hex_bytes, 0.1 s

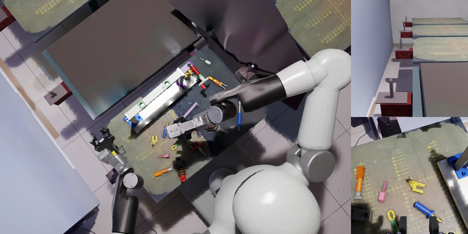R 0 1131 32, -61 76 -23, -34 1 94, 26. L -318 1203 29, -63 27 73, 76 0 65, 28. Camera 1302, 0 100 8, 100 0 0

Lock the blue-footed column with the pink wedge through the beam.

7B978788F7DD7F4828A5D8008008008008008009CE
